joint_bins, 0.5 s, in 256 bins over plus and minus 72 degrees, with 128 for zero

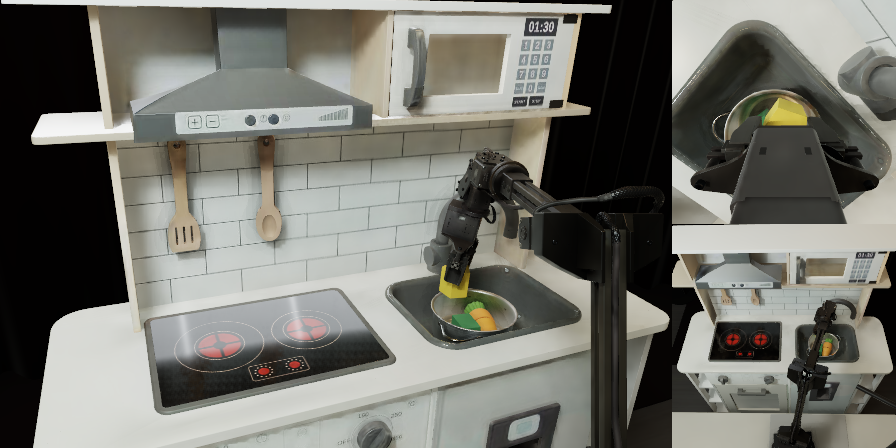R joints -21 22 -20 6 82 -63, 380 -133 106, 13 8 -99, 65 -76 2, 38. Camera -192 341 462, 83 -40 -37, -43 -90 2

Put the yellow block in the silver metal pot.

128 131 131 128 125 128 0
